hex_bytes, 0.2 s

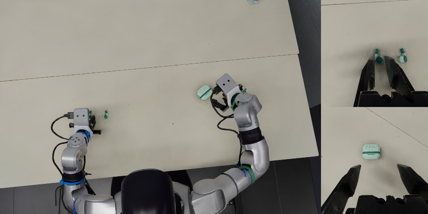R 215 1011 264, -34 85 40, 76 0 65, 71. L -255 1069 191, 4 72 70, 100 -2 -3, 18. Camera 1089, 0 98 21, 100 0 0

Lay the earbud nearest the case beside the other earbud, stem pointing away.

8008008008008008001FF7F880C8057FD7F8804FFF
